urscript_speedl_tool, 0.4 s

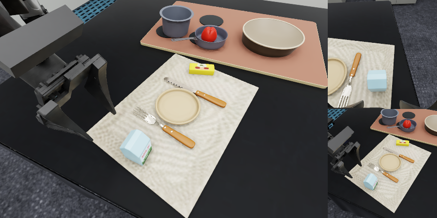R -127 263 158, 69 62 -37, -48 0 -88, 63. Camera 374, -2 81 58, 100 2 0

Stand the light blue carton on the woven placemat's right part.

speedl(in_tool([-0.002, 0.000, 0.000, 0.00, -0.01, 0.00]), a=5)
rq_move(38)
